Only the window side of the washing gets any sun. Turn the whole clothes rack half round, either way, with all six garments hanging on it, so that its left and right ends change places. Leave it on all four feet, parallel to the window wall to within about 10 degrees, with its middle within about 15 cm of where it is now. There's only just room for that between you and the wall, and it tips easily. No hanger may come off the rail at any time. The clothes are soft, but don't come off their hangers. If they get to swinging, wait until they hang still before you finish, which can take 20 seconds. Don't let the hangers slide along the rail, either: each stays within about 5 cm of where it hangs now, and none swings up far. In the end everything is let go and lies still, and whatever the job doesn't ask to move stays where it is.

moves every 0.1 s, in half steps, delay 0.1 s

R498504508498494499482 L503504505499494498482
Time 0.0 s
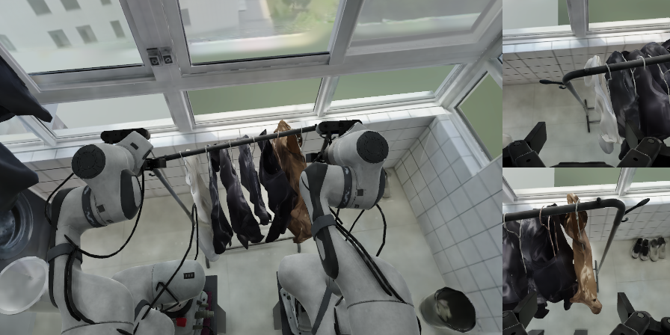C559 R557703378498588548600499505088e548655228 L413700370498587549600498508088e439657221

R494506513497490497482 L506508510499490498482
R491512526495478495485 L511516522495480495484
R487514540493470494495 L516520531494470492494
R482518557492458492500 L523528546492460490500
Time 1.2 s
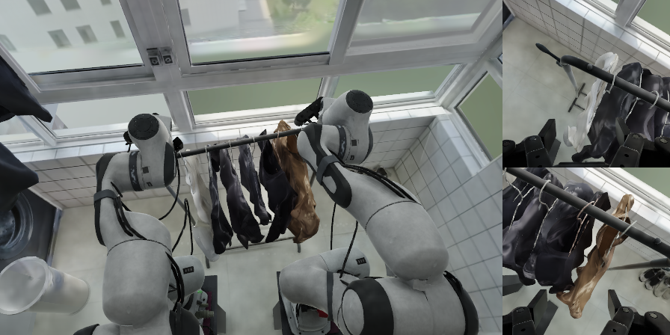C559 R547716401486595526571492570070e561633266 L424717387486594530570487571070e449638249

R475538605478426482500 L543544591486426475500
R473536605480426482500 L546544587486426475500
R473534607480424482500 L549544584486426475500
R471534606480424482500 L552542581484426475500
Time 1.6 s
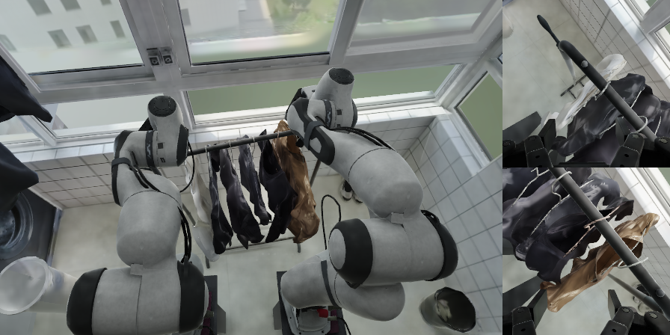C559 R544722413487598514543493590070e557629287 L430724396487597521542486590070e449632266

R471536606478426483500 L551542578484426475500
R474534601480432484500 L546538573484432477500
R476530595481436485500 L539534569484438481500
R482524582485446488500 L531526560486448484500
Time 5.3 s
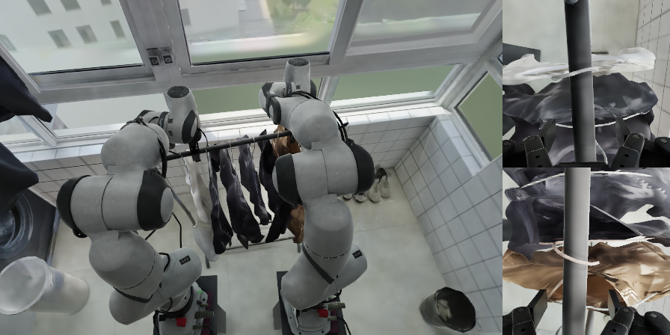C559 R537749434501599490480510598070e536640329 L441753415500600501480499598070e429633309

R497502495504502501460 L497502497504500501460
R498500493502502501460 L497500495504500501460
R498496493502502501460 L499496496501500502460
R499494496502502501460 L499494496501500502460
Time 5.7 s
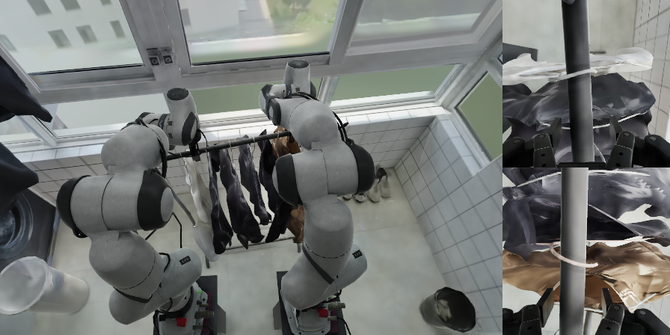C559 R537751434501600491481509598047e536640328 L440755416500600503480498598048e430633308

R499494496500502500460 L501494496501500502460
R501496498500500500463 L501496498500500500462
R501500498501500498472 L499496504500500500471
R501500502501500498477 L498496508501500498477
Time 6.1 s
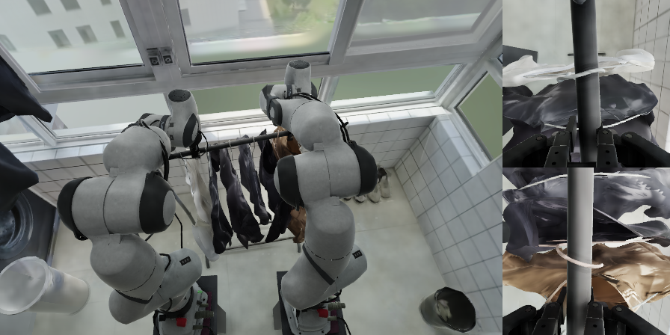C559 R537750433500600492481508598023e537639327 L440754414499600503481497598024e431632307

R501500504501500498477 L497496510501500498477
R501500504501500498477 L497496510501500498477
L497496510
L497496510
L497496510
L497496510
L497496510
R499490502 L499488504
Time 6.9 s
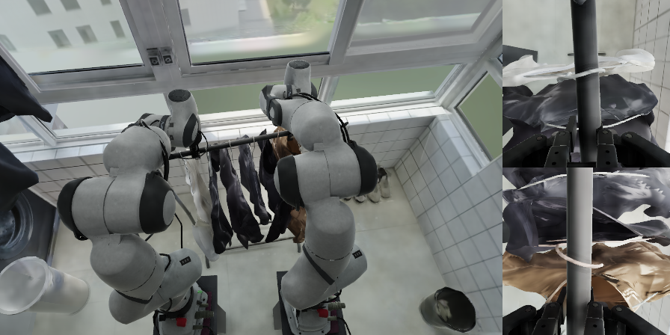C559 R537750433501600492482508598023e537639327 L440754414499600503480497598024e431632307

R501480498 L500480500
R501466498 L501466498
R501454498 L501454498
R501446498 L501446498
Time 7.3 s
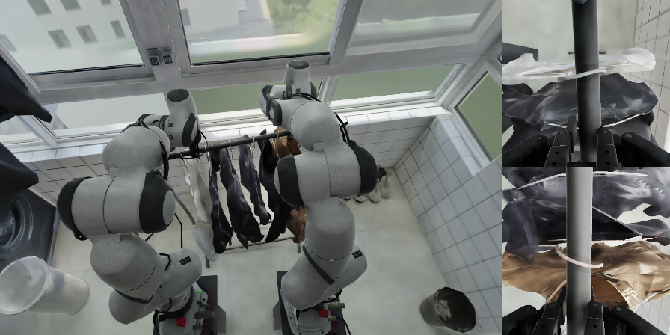C559 R537750434501600492482508598023e537639327 L441754414501600502479498598024e430632307

R501438498 L501438498
R501432498 L498432499
R500426500 L500426500500502506490
R502420501 L500420500500502506490
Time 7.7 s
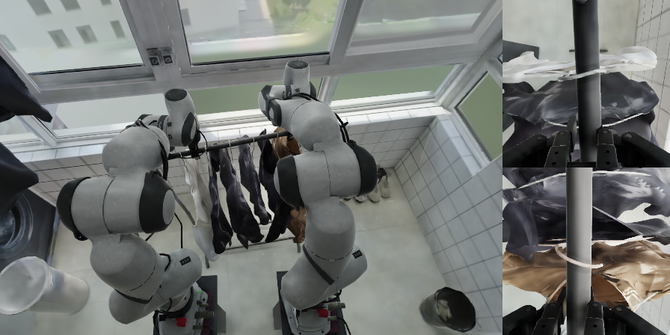C559 R537750433502600492482508598023e537639327 L440754414502600501479499598024e430632307

R504414501 L502416501502504507490
R504408501 L502414499502504507490
R504404501 L503412497504504507490
R504398501 L505410495505502505490
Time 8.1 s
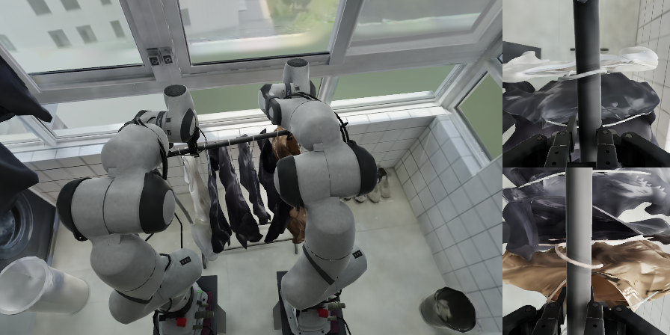C559 R536748433502600491483509598023e537639327 L440750415501600500479500598024e431632306

R506392502 L505410495505502505490
R506390502 L505412495505502505490
R506390500 L507414496505504505490
R506400500 L508424494505504505490
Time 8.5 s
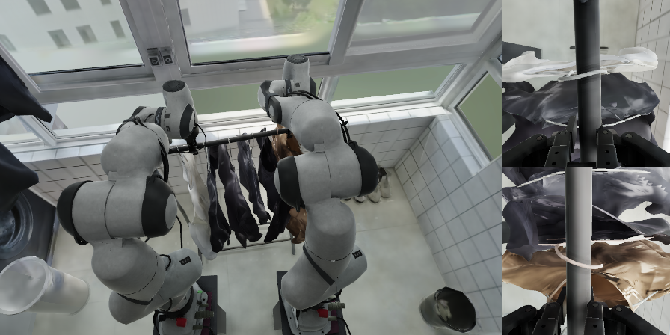C559 R536745433502600491483510598023e537638326 L439746415501600501479500598024e432631305

R506408500 L508434494503504505490
R506416500 L508440494503504505490
R506420500 L508444494503504505490
R506420500 L508446492503504505490
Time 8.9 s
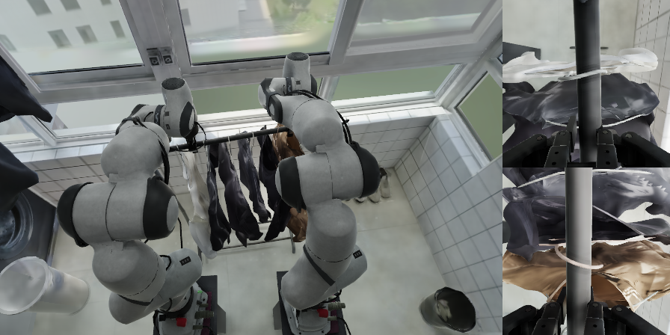C559 R536743433502600491483509598023e537638325 L439744415501600501479499598024e433631303

R506420500 L508446492503504505490
R504426499 L507450491503504505490
R505440497 L506462493503504505490
R501460498 L504480495
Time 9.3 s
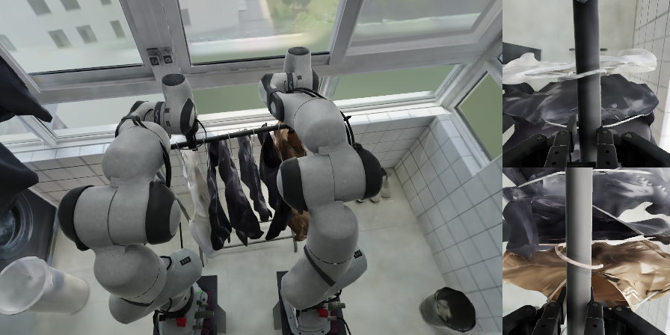C559 R537735433502600491483509598023e538637324 L440738415499600502480498598024e434630301

R498478499 L501496496
R498494501 L499510498
R497502503 L499516498
R497506503 L499518498
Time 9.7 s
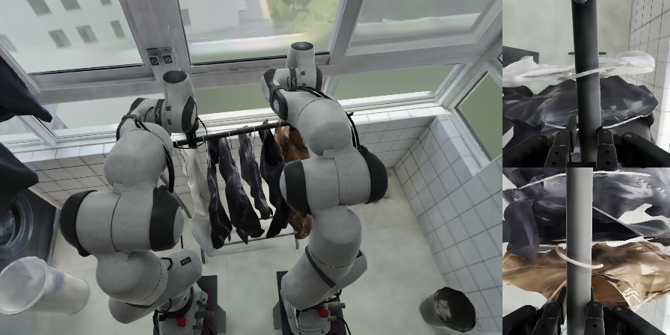C559 R537732433501600492482508598023e539636322 L441735414498600503481497598024e436630298

R497506503 L498516499
R496506505 L498514501
R496504505 L498510506
R496504505 L498504508
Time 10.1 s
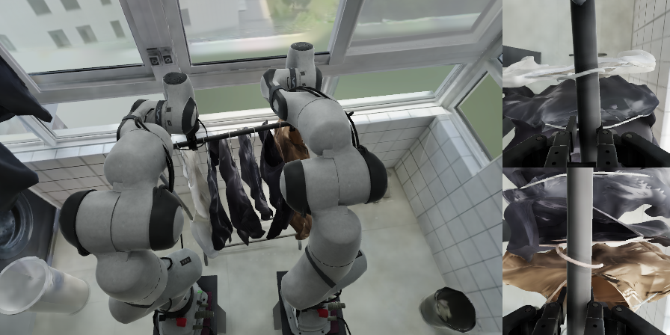C559 R537733433502600492482509598023e539636322 L441737413499600501481498598024e436630299

R496502505 L498500508
R496500507 L495496509
R496498507 L495494509
R498498506 L497494510
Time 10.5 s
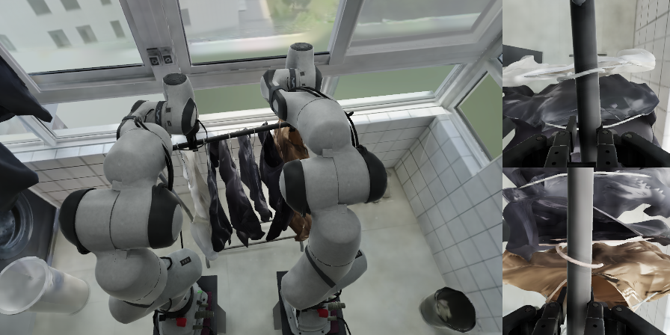C559 R537733433501600491481509598023e539636322 L441738413499600501481499598024e435630299

R499498502501504502490 L497494512
R501500496502506501490 L498494514502504501490
R504502487500510500490 L497496518502508501490
R504504476500514500490 L496496522500512500490
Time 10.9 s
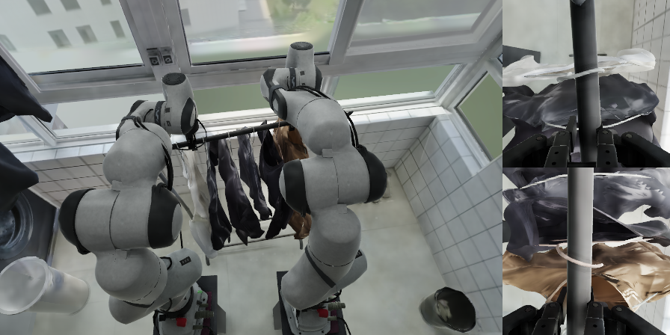C559 R537732433501600492482508598023e539636322 L440737414499600502482497598024e435630300

R506504464500520500490 L496498528500516500490
R507504452500526500490 L495500534500520500490
R507504438500530500490 L495502540499524502490
R507502429500534500490 L495502546498528501490
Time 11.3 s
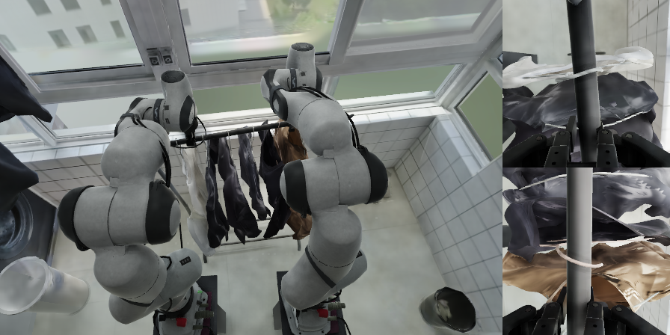C559 R537733432500600492487508599023e540636321 L439737418499600503489497599024e434631302

R504500418501538498490 L498502553498532499490
R504500412502542499490 L501504558496534499490
R499500404503544497490 L506504562496538499490
R495500397503548497490 L509506565496540501490
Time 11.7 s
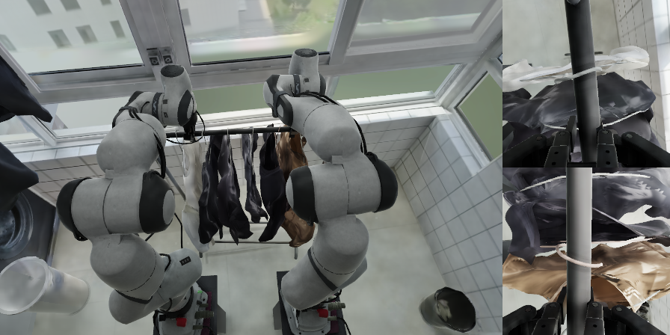C559 R537733423498600491505509599023e543633314 L438737426500600505508495600024e429633309

R489500389503552497490 L516506571494544500490
R484500384503554497490 L523506575494546500490
R477502382503556497490 L529506576494548500490
R470502382502558499490 L535508576494550500490
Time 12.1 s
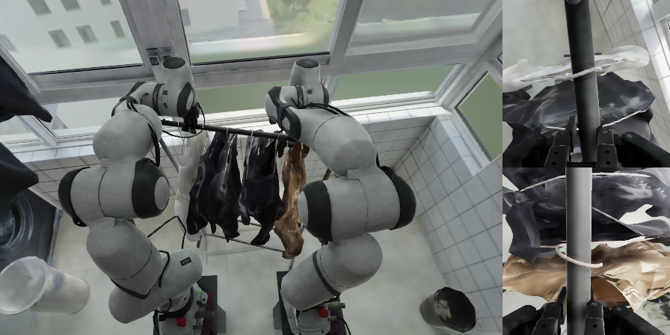C559 R535733412496600491525510596023e547630305 L439737435500600506528494596024e425637317

R464502384502558499490 L542508574492550500490
R459504387505558497490 L549508572492550500490
R455504392505558497490 L558510570492550500490
R452504397505558497490 L564510568494548500490
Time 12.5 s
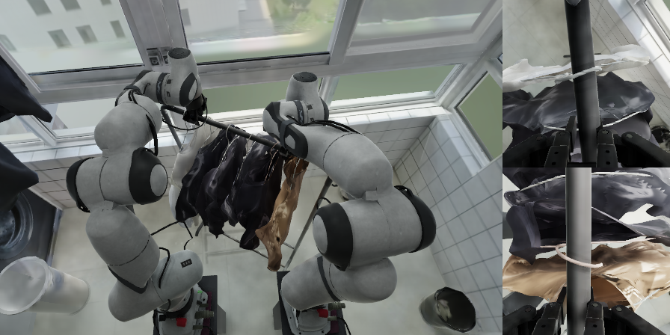C559 R529734399494599491550511586023e552629293 L443737446501600506552495585024e422643327

R447504405505556497490 L572512563494548500490
R446504410505556497490 L577514559494548500490
R440502415505556497490 L585514554492548500490
R500500500500500500490 L500500500500500500490
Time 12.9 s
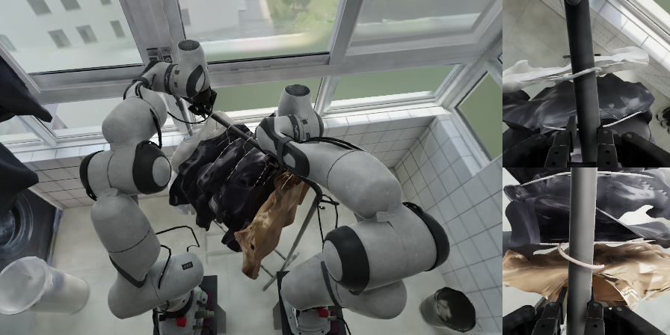C559 R522734389493599492567511574024e555629285 L451738457502600506573495568024e422650336

R500500500500500500490 L500500500500500500490
R507498506 L481498480
R516498509 L478498475
R525500509 L482498474
